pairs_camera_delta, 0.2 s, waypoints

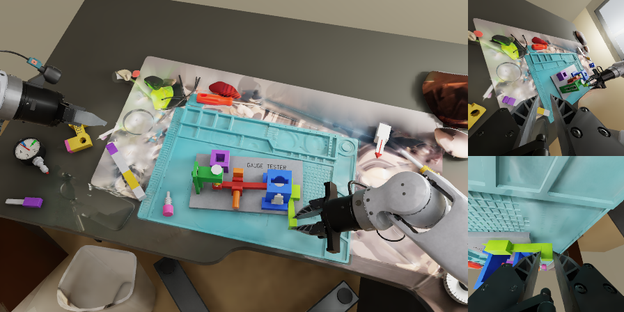R 132 143 785, -71 29 64, -8 87 -48, 18. L -273 -63 744, 68 20 71, 67 21 -71, 19. Camera 790, 0 -48 -88

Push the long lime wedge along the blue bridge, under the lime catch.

R: position x=+0 y=-5 z=+3 rotation rx=+0.0 ry=+0.1 rz=-0.2 grip=-18 | L: position x=+0 y=+0 z=+0 grip=-1
